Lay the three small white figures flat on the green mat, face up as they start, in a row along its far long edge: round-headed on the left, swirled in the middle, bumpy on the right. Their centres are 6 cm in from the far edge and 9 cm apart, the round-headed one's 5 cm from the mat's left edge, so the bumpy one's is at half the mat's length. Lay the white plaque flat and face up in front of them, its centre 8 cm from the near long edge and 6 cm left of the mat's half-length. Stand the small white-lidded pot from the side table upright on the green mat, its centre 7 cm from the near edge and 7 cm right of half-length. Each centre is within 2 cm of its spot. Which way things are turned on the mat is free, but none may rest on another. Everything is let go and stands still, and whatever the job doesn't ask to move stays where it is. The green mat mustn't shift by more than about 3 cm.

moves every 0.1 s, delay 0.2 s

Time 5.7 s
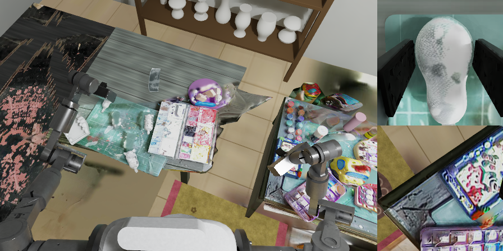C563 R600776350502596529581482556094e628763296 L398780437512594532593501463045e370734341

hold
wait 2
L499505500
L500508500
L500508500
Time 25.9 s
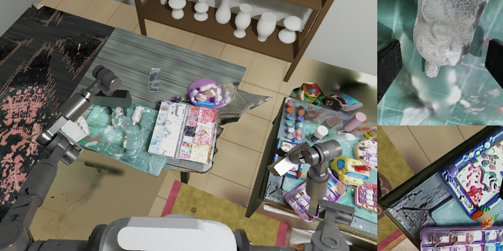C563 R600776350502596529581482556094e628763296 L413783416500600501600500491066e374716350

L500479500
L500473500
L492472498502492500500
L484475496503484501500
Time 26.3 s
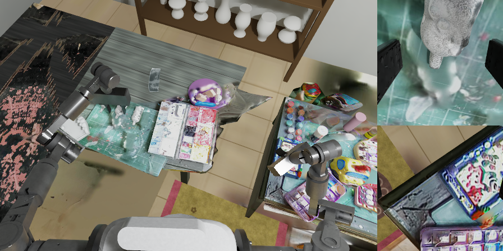C563 R600776350502596529581482556094e628763296 L413777416499600501600501491066e374715350

L488487498501490501500e495503498
L497497500e502503499
hold
hold
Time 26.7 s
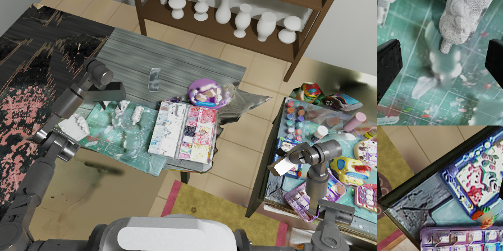C563 R600776350502596529581482556094e628763296 L409768415499600503600501505066e371713350

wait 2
L487499498500495500500e491503497
L455496494499482499500e472507491
L420491487498469499500e454510483
L401487481499463499500e444510477
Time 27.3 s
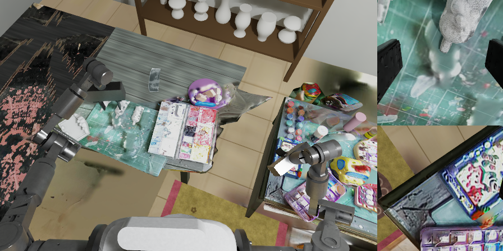C563 R600776350502596529581482556094e628763296 L407768414500600502599500511066e369714349

L407486478499466500500e449508476
L436490482499477500500e466504483
L474495492500491500500e486502492
L495499498
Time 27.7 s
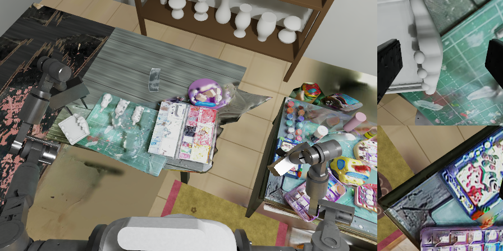C563 R600776350502596529581482556094e628763296 L369763408500600500583500556066e350717342

hold
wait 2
L503504497
L507507493
L508509491
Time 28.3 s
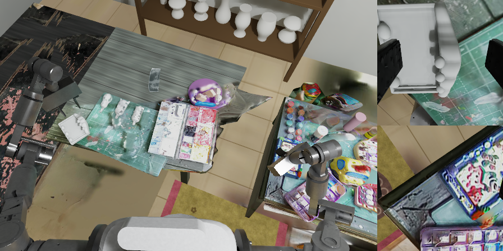C563 R600776350502596529581482556094e628763296 L365762407500600501580499560066e347718340

L507508493500501500500
L506509494
L506511494
L506512493500501500500
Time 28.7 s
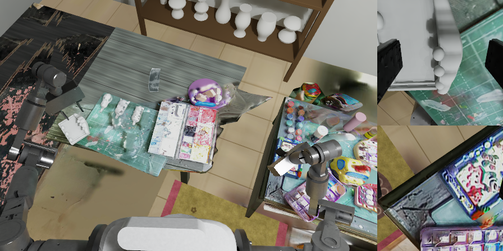C563 R600776350502596529581482556094e628763296 L368765404500600501581499559066e347722339

L507512493
L506512494
L503507496
L501508499
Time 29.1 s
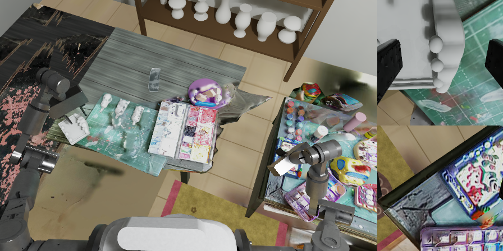C563 R600776350502596529581482556094e628763296 L371770401500600501581499558066e347727337

L500512500
L500510500
L500509500
L500511500
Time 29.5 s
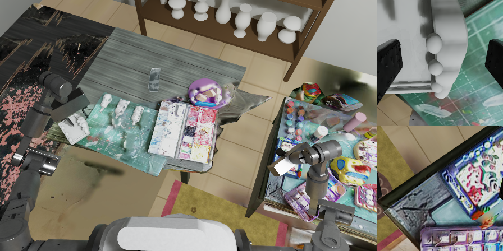C563 R600776350502596529581482556094e628763296 L371774400500600501581499558066e347729336

L500510499
L500509500
L500508500
L500505500
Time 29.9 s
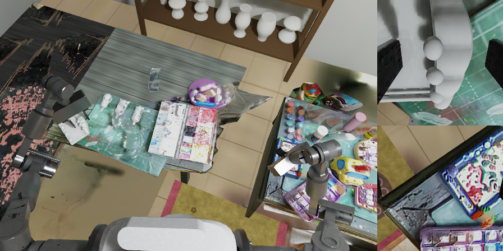C563 R600776350502596529581482556094e628763296 L372778400500600501581499559066e347731335

L500502500500501500460
L500502500500501500460
L500501500500500500460
L500500500500500500467
